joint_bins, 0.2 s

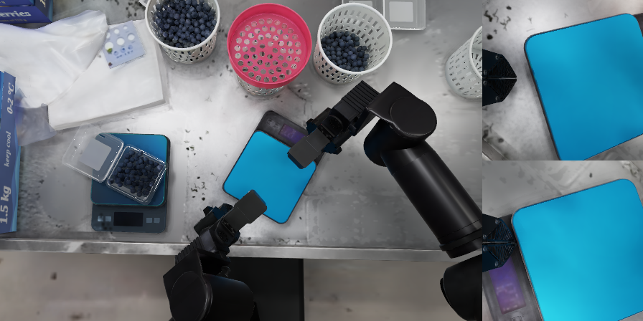R joints -42 -27 53 -63 37 -18 81, 420 -162 44, -17 9 -98, 73 68 -6, 0. L joints 11 5 -43 -117 -59 81 -47, 264 40 42, 26 -15 -96, -73 -68 -9, 0. Camera 297 23 878, 11 -1 -99, 2 -100 2

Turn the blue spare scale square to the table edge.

131 127 128 121 128 132 129 0 120 122 128 138 129 128 129 0
